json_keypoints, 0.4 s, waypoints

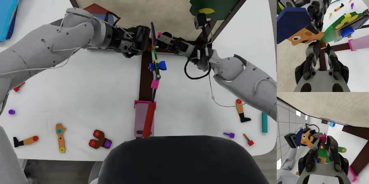R 517 -41 264, 43 90 2, 24 -10 -97, 20. L 484 9 261, 1 -81 -58, -94 20 -29, 21. Camera 193 31 1072, 17 0 -99, 1 -100 0
{"right": {"points": [464.5, -148.8, 261.3, 511.7, -38.8, 282.8, 521.4, -42.6, 244.7]}, "left": {"points": [483.1, 106.5, 331.2, 464.9, 13.1, 255.3, 503.4, 5.0, 267.1]}}

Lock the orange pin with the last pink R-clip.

{"right": {"points": [477.5, -150.8, 265.8, 523.4, -40.0, 277.2, 528.5, -42.0, 257.9]}, "left": {"points": [478.1, 102.1, 330.8, 467.2, 6.0, 259.0, 485.9, 1.9, 264.5]}}
